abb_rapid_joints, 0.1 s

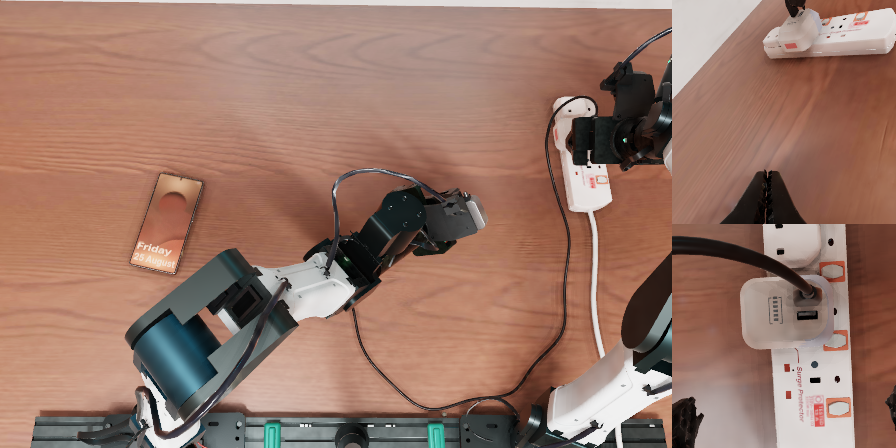R joints -19 110 84 -43 -10 -20, 430 -376 108, 40 3 -91, 3 -100 -1, 91. L joints -51 111 53 39 -1 28, 344 -144 109, 61 -70 -36, -77 -45 -44, 0. Camera 31 35 888, 32 -1 -95, 1 -100 1
T_ROB_R: MoveAbsJ [-19.1,109.6,84.3,-42.6,-9.9,-19.6], vmax, fine, tool0;
T_ROB_R: g_MoveTo 90.6;
T_ROB_L: MoveAbsJ [-50.8,111.5,52.8,38.6,-0.6,28.1], vmax, fine, tool0;
T_ROB_L: g_MoveTo 0.0;

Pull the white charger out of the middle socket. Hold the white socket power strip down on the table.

T_ROB_R: MoveAbsJ [-19.1,109.6,84.3,-42.6,-9.8,-19.5], vmax, fine, tool0;
T_ROB_R: g_MoveTo 89.5;
T_ROB_L: MoveAbsJ [-53.8,118.6,61.4,36.9,-1.6,34.9], vmax, fine, tool0;
